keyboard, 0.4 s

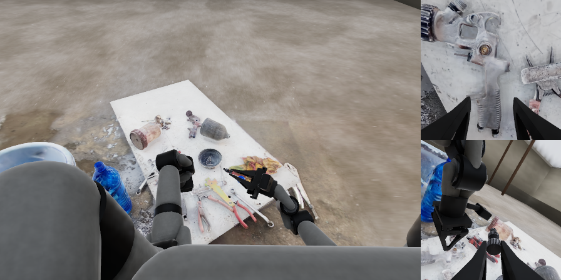R 81 550 398, -93 -15 35, 38 -49 79, 13. L -109 693 421, -4 98 20, 98 0 21, 43. Base. Camera 767, 1 71 71, 100 -1 0

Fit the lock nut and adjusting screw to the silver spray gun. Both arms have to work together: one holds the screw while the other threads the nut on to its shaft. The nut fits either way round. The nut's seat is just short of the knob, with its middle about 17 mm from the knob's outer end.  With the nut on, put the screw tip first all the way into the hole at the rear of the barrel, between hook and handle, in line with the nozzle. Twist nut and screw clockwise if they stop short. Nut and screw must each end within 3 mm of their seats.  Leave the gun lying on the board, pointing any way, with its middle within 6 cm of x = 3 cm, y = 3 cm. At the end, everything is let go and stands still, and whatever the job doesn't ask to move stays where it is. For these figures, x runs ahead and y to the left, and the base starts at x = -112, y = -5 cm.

R> x13 L> d1 f24 w5 i1 q1
